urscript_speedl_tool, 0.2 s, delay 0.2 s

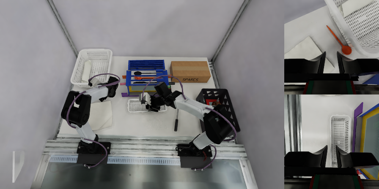R 37 862 410, -71 70 6, -2 -11 99, 29. L -304 901 531, -71 58 41, 48 -3 88, 39. Camera 960, 0 86 51, 100 0 0

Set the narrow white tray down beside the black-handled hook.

speedl(in_tool([-0.016, 0.001, 0.024, 0.00, 0.00, 0.00]), a=5) # right
rq_move(167) # right
speedl(in_tool([-0.019, 0.045, -0.003, -0.28, 0.18, 0.18]), a=5) # left
rq_move(109) # left
